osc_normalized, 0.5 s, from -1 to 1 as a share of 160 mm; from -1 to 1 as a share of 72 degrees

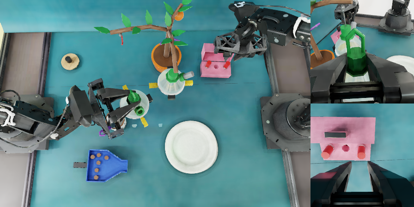R 213 -253 100, 1 1 -100, -4 -100 -1, 25. L 30 65 231, 41 -90 -14, -91 -41 -4, 24. Camera -138 11 796, 26 0 -97, -1 -100 0

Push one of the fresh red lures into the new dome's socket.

[0.001, 0.003, -0.004, 0.000, 0.000, 0.000, 0.25, -0.001, 0.001, 0.001, 0.000, 0.000, 0.000, 1.00]
